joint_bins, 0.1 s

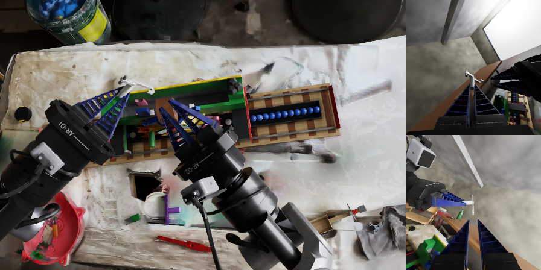R joints -2 -26 40 -81 -9 -57 -113, 343 -45 288, 63 62 47, 43 -78 46, 21. L joints 6 28 -24 -108 -30 -30 70, 357 21 322, 60 -77 23, -62 -63 -48, 11. Camera 142 -205 855, 26 17 -95, 3 -99 -17

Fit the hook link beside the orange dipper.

126 129 128 127 128 132 128 49 128 128 128 128 128 128 128 0
